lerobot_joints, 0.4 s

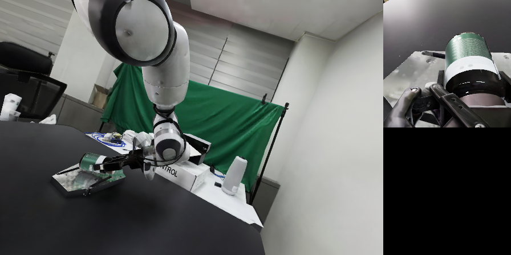R joints -32 66 24 -73 24 96 44, 593 26 63, -34 81 -48, 93 36 -3, 64. Camera 81 -367 349, 98 22 -4, 21 -90 37
{"j1.pos": -32.3, "j2.pos": 66.5, "j3.pos": 24.1, "j4.pos": -73.2, "j5.pos": 23.9, "j6.pos": 95.6, "j7.pos": 44.4, "grip.pos": 76}

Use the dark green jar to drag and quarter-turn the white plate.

{"j1.pos": -33.1, "j2.pos": 73.6, "j3.pos": 25.5, "j4.pos": -65.9, "j5.pos": 26.2, "j6.pos": 92.2, "j7.pos": 43.9, "grip.pos": 29}
